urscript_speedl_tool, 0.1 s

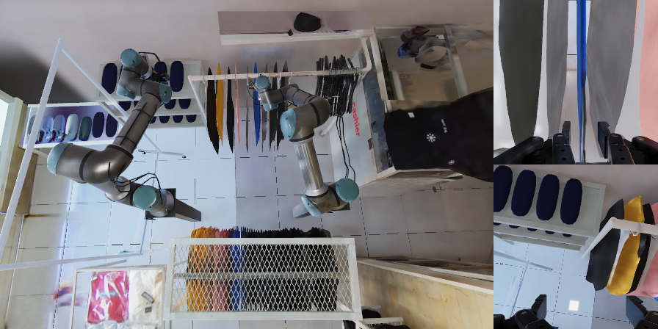R -459 1231 766, 5 98 20, 98 -9 17, 88. L 82 1548 946, -2 89 45, -100 1 -5, 34. Camera 1492, 0 96 26, 100 0 0

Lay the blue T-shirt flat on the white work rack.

speedl(in_tool([0.000, 0.000, 0.000, 0.00, 0.00, 0.00]), a=5) # right
rq_move(0) # right
speedl(in_tool([0.004, 0.000, 0.027, 0.00, 0.10, 0.00]), a=5) # left
rq_move(158) # left
